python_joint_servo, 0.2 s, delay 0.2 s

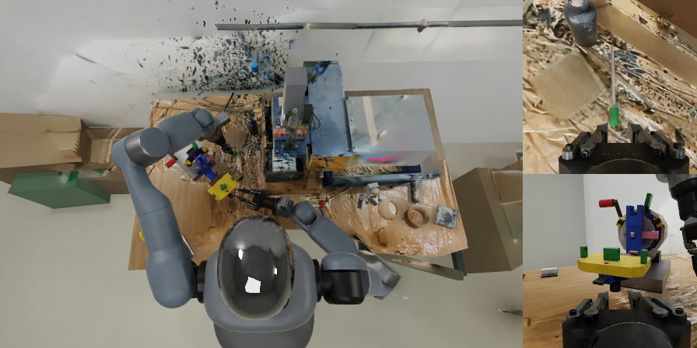R joints -59 56 -13 102 21 4 -25, 361 100 77, 36 92 -16, 93 -37 0, 27. L joints -51 -72 126 -73 -105 26 30, 569 136 61, 5 -25 -97, -83 -55 10, 28. Camera -16 -15 1283, 36 1 -93, -1 -100 -1
right.servo_j([-1.028, 0.977, -0.228, 1.780, 0.362, 0.076, -0.430])
right.gripper.move(0.027)
left.servo_j([-0.885, -1.263, 2.203, -1.275, -1.832, 0.457, 0.529])
left.gripper.move(0.028)

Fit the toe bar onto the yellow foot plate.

left.servo_j([-0.880, -1.280, 2.223, -1.263, -1.854, 0.449, 0.524])
left.gripper.move(0.029)
